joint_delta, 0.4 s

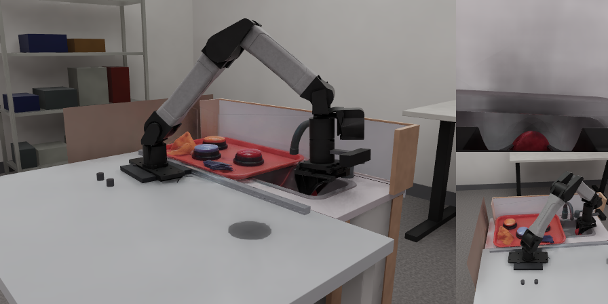R joints -53 131 93 -48 2 29, 252 -313 34, 0 -8 -100, -99 -14 1, 34. Camera -471 -969 383, 57 78 -24, 81 -59 0

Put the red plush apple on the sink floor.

R500512497514500500535
